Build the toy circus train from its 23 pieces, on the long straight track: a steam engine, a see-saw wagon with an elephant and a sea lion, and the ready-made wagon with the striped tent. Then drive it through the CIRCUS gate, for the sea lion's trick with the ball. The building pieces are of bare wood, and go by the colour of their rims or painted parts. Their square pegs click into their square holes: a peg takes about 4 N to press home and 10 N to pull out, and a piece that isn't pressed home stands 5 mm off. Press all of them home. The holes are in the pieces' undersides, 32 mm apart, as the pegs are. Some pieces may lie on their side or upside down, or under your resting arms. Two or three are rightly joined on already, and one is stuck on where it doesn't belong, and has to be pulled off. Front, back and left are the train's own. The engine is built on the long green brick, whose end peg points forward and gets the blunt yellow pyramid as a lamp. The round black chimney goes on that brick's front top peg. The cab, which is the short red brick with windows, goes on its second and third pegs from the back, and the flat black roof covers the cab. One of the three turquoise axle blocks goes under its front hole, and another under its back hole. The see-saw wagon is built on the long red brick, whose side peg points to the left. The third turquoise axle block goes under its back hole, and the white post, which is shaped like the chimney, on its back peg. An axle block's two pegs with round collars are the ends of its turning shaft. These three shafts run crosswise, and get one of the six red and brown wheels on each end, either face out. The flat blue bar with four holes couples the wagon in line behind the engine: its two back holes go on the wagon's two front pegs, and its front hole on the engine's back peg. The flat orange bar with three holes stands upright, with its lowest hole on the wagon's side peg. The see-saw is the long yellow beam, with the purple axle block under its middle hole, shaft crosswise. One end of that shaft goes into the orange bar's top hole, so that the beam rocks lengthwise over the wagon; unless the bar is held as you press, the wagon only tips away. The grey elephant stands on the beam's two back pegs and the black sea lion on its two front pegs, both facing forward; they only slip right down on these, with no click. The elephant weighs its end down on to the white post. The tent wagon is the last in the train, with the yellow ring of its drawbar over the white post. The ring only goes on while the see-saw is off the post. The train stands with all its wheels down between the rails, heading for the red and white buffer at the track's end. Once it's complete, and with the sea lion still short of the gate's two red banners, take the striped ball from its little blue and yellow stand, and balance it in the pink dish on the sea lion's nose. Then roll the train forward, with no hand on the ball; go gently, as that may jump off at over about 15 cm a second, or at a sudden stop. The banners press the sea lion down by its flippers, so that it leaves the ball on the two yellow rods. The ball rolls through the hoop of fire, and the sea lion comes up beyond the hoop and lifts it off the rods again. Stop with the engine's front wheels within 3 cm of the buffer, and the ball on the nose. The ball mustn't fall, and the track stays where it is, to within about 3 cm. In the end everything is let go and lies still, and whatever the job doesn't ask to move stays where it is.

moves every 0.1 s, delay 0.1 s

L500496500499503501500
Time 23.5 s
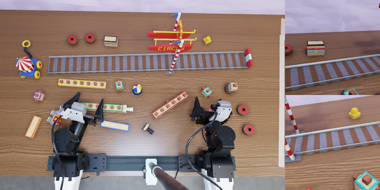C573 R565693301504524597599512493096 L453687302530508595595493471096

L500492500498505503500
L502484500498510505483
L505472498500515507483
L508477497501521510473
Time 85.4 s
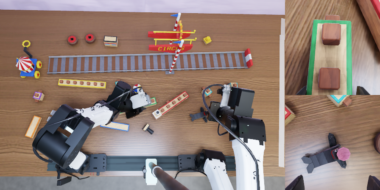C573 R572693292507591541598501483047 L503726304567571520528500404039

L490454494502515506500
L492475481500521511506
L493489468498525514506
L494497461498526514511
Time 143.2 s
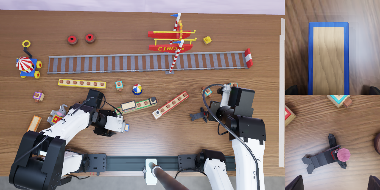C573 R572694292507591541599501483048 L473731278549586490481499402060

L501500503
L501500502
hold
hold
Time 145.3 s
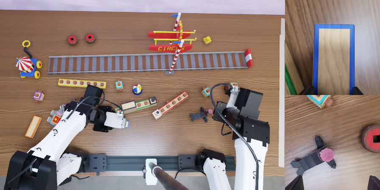C573 R578693291511591541596501471048 L474719281549587494485502401031

R513501494500507500500 L517460491497492500490
R511501495500507500500 L524462501499490499490
R510501495499506500500 L530469507499488499490
R509501496499505500500 L534475511498487499490
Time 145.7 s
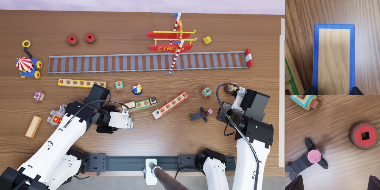C573 R582693289515591540593501463048 L480707279549587495489501401031

R506501497499503500500 L524483512499488499490
R505501498499503500500 L527486518500487499490
R503501498 L531488522501487498490
R504501498500503501500 L540485527503488498490
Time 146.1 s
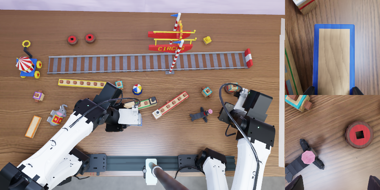C573 R584693289516591539592501460048 L488703280547588496498496400031

R504501499 L532486525504490497490
R502501499 L533486527505489496490
L535488528504488496490
L542487530504488496490
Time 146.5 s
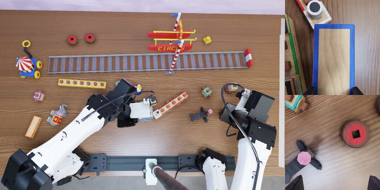C573 R585693288517591539591501457048 L498701285546589499506496400031

L533488527504490495490
L534487528505489495490
L536488528505488496490
L544488531505488496490
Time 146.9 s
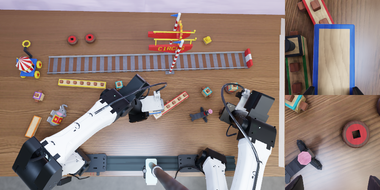C573 R585693288517591539591501457048 L507700291546589503515496401031

L534489526505491495490
L533490528505490495490
L535491529505489495490
L544491533505488495490
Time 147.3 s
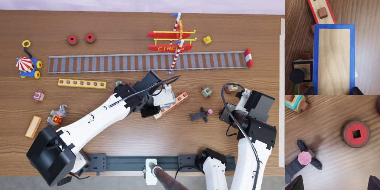C573 R585693288517591539591501457048 L517700296545589508523497403031

L535492526504491495490
L533492527504490495490
L535492529504490496490
L543493533505489496490
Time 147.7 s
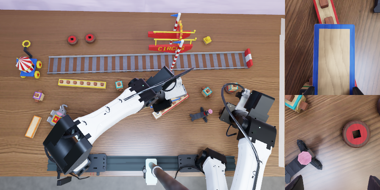C573 R585693288517591539590501457048 L527700303544589512532497405031

L532496525504492496490
L529499523503491497490
L531499526503490497490
L541498533504489496490
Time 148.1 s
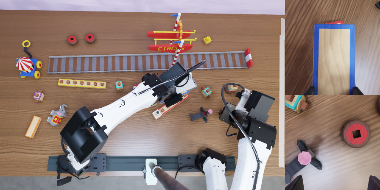C573 R585693288517591539590501457048 L537701309543589516539498408031

L531498524504492496490
L528502522503492497490
L529503524502492498490
L539502530503491497490
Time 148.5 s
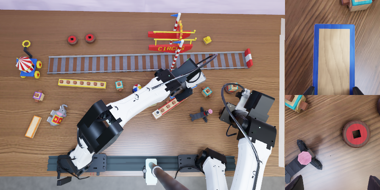C573 R585693288517591539590501457048 L547703315543588520545498411031

L534513523503491497490
L523521513502491499490
L515521508502492499490
L512515507503494497490
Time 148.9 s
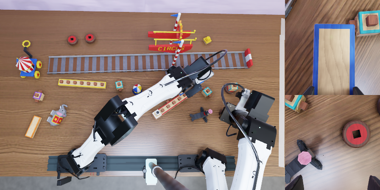C573 R585693288517591539590501457048 L555709320541589523552498414031

L509508507504495495490
L507505507505496494490
L505506505505497495490
L506501504505498495490
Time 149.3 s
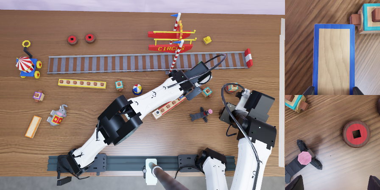C573 R585693288517591539590501457048 L555715319538589523555498416031

L508493506506498494490
L508491507506498494490
L507492506505498494490
L506493505505499495490
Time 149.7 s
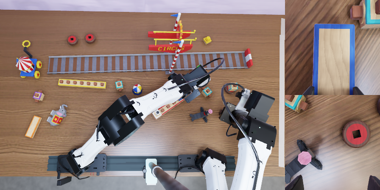C573 R585693288517591539590501457048 L555719318538590523556498417031

L506492505505499495490
L506489506505499494490
L507487507505499494490
L506486507505499494490
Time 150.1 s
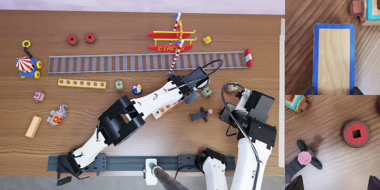C573 R585693288517591539590501457048 L555720317538589524556498417031

L505486506505499495490
L505486507505499495490
L504486506504499496490
L504486505504500497490
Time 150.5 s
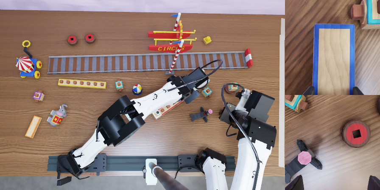C573 R585694288517591538590501457048 L556720318539588525556498417031

L504487504503500497490
L503490503502500498490
L502495501
hold
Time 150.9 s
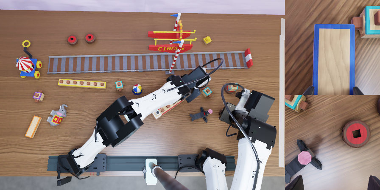C573 R585694288517591538590501457048 L557717319542586528556499417031

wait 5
L500504498
L499506496
L499508495
L498510495
L498510496
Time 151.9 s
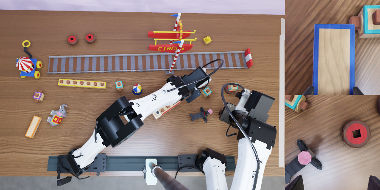C573 R585694288517591538590501457048 L557718318542587528556500417031

L498507498
L499504499
L500502500
hold
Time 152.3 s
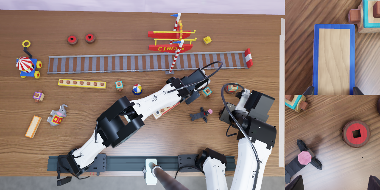C573 R585694288517591538590501457048 L556719318541587527556500417031

hold
hold
hold
L499501499
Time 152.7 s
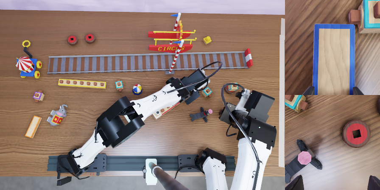C573 R585694288517591538590501457048 L556720318541587528556500417031

L500501499
L499502498
L499502498
L499502499
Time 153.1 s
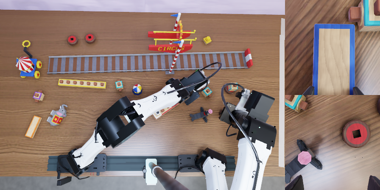C573 R585694288517591538590501457048 L556721317541587528556500417031

L500501499
hold
hold
hold
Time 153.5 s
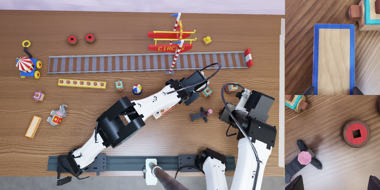C573 R585694288517591538590501457048 L556722317542587528556500417031

hold
L500501499
L500502499
L499505499
L497508498499500501490
L497510498
L496514497498500503490
L495516496497500504490
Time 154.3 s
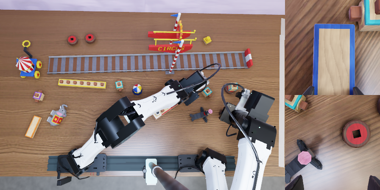C573 R585694288517591538590501457048 L556721317542586529557500417031

L493518495497500505490
L493519495496500505490
L493519495496500505490
L493519495496500505490
L493519495496500505490
L493519495496500505490
L493518495496500504490
L493518495497500504490
L493517495497500504490
L493517496497500504490
L493517496497500504490
L494516496497500504490
L493516496497500504490
L494515496497500504490
L494515496498500504490
L494515496498500504490
L494515496497500504490
L494515496497500504490
L494515496497500504490
L494515496498500504490
L494515496498500504490
L494515496497500504490
L494515496497500504490
L496510497498500503490
L498506499499500502490
L499503500500500501490
L500500500
L500501500500500500518
L500501500500500500518
L500501500500500500516
L505491503502501497500
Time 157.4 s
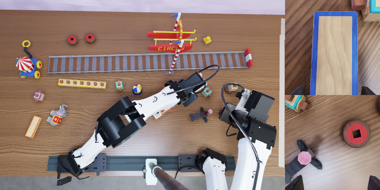C573 R585694288517591539590501457048 L554726316538589526557500418047

L512477508504501494500
L516471510506501492500
L515472510506501492500
L514473510505501492500
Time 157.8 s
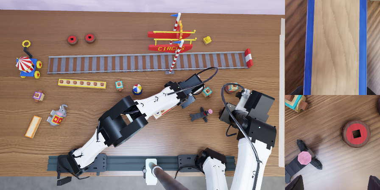C573 R585694288517591539590501457048 L552729315536590525557500418047

L512476508505501493500
L509478506504500495500
L506483504503500496500
L504488502
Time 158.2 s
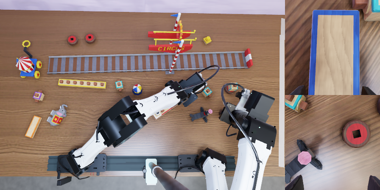C573 R585694288517591539590501457048 L555725317540587527557500418047

L501495501
hold
L498503499
L498503499
